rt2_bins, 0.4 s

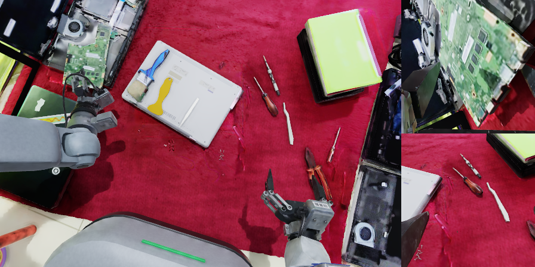R 299 -214 234, 81 11 -58, 14 -99 0, 101. L 416 438 48, 72 46 -53, -45 -28 -85, 79. Camera 271 2 758, 11 3 -99, 28 -96 0

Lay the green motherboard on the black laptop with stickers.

0 128 128 128 128 128 128 0 127 127 134 137 114 127 190
